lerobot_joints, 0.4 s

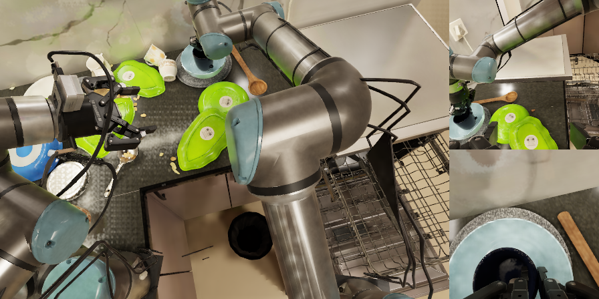R joints 114 -36 54 -125 -95 -163, 771 156 81, 30 4 -95, 11 -99 -1, 15. L joints 70 -130 143 -153 -113 -145, 349 209 338, 53 -61 -59, -83 -50 -23, 88. Camera 77 -10 771, 41 10 -91, 11 -99 -6
{"right_j1.pos": 113.8, "right_j2.pos": -35.8, "right_j3.pos": 53.9, "right_j4.pos": -125.1, "right_j5.pos": -94.6, "right_j6.pos": -162.9, "right_grip.pos": 17, "left_j1.pos": 69.9, "left_j2.pos": -130.4, "left_j3.pos": 143.0, "left_j4.pos": -152.5, "left_j5.pos": -112.7, "left_j6.pos": -145.1, "left_grip.pos": 100}

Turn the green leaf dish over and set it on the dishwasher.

{"right_j1.pos": 113.8, "right_j2.pos": -37.0, "right_j3.pos": 52.2, "right_j4.pos": -122.1, "right_j5.pos": -94.6, "right_j6.pos": -162.9, "right_grip.pos": 97, "left_j1.pos": 69.9, "left_j2.pos": -130.4, "left_j3.pos": 143.0, "left_j4.pos": -152.5, "left_j5.pos": -112.7, "left_j6.pos": -145.1, "left_grip.pos": 100}
